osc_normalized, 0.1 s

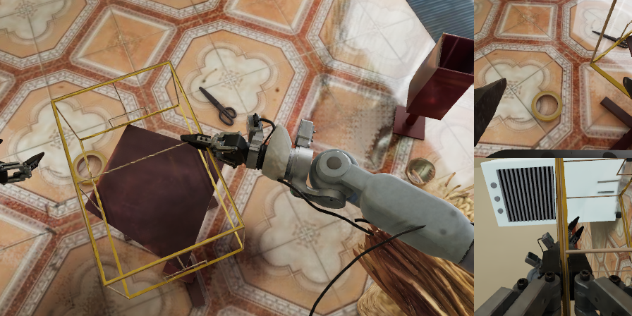R 494 86 463, 33 94 0, 0 0 -100, 5. L 543 439 386, 75 -34 -57, -39 -92 3, 101. Camera 103 17 1198, 42 -3 -91, -8 -100 0

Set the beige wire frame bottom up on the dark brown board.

[0.002, 0.000, -0.015, 0.000, 0.000, 0.000, 1.00, 0.000, 0.000, 0.000, 0.000, 0.000, 0.000, -1.00]
